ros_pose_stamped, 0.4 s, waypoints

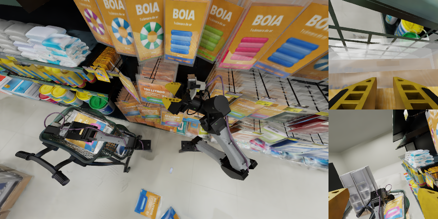R 137 5 1400, 21 93 31, 93 -9 -36, 87. L 129 828 888, 45 60 -66, 89 -35 29, 21. Camera -90 7 1731, 43 2 -90, 3 -100 -1
right_pose: {position: {x: 0.1369, y: 0.0048, z: 1.3999}, orientation: {x: -0.521, y: -0.274, z: -0.522, w: 0.618}}
right_gripper: {position: 0.0868}
left_pose: {position: {x: 0.1285, y: 0.8284, z: 0.8877}, orientation: {x: -0.719, y: -0.562, z: -0.396, w: 0.107}}
left_gripper: {position: 0.0208}

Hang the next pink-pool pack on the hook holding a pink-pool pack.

right_pose: {position: {x: 0.1368, y: 0.0043, z: 1.4002}, orientation: {x: -0.523, y: -0.274, z: -0.521, w: 0.616}}
right_gripper: {position: 0.0877}
left_pose: {position: {x: 0.1270, y: 0.8083, z: 0.8697}, orientation: {x: -0.724, y: -0.578, z: -0.368, w: 0.076}}
left_gripper: {position: 0.0199}
